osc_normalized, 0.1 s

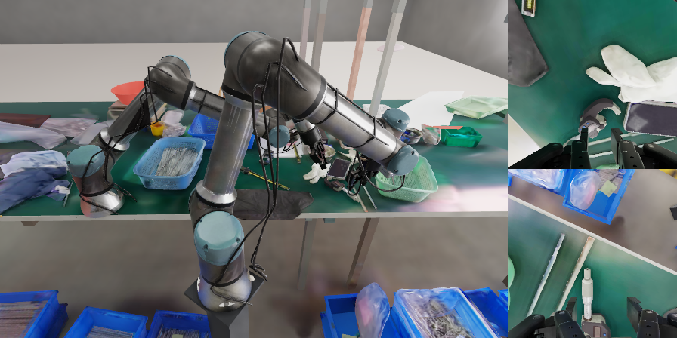R 560 -481 87, 13 23 -97, -87 49 0, 59. L 607 -331 100, 12 -49 -87, 97 24 0, 29. Camera -325 -636 706, 68 48 -56, 57 -82 0

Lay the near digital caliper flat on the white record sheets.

[-0.001, -0.001, -0.003, 0.000, 0.000, 0.000, -0.36, -0.001, -0.003, -0.001, 0.000, 0.000, 0.000, 0.33]
